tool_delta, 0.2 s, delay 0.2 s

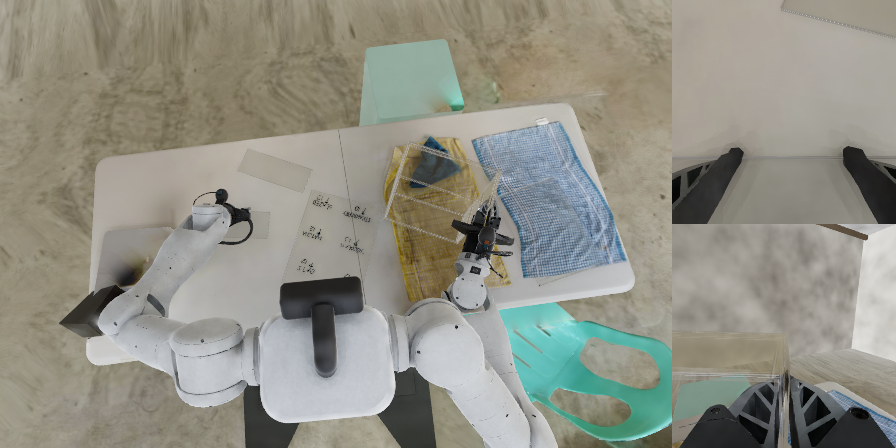R 384 984 401, 35 -4 94, 94 -2 -35, 3. L -341 1280 481, 2 88 47, 100 0 -3, 82. Camera 1291, -1 95 32, 100 1 0

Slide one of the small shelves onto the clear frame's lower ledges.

R500500500500500500497 L447497476504499493501
